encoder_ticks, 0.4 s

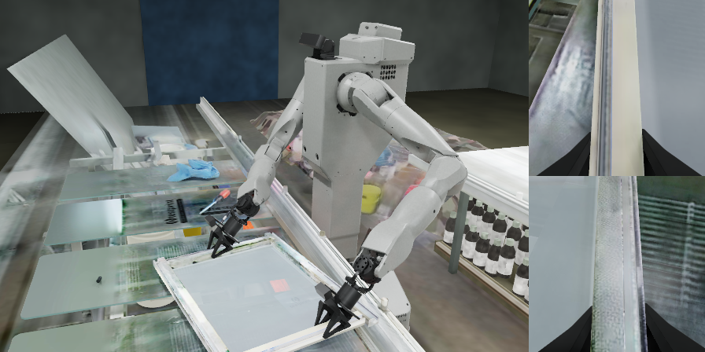R joints -40 6 68 61 -70 -22 -56, 641 260 58, 70 11 -70, 16 -99 0, 37. L joints -28 63 12 -73 60 21 14, 466 771 53, 70 10 -71, 15 -99 0, 36. Camera 977 1693 880, -33 -88 -34, -94 35 0
1596,2116,2825,2742,1250,1796,1413,37,1731,2760,2189,1219,2731,2285,2206,36

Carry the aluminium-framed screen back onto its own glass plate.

1657,2031,2769,2860,1275,1751,1397,0,1700,2731,2202,1113,2737,2310,2127,0
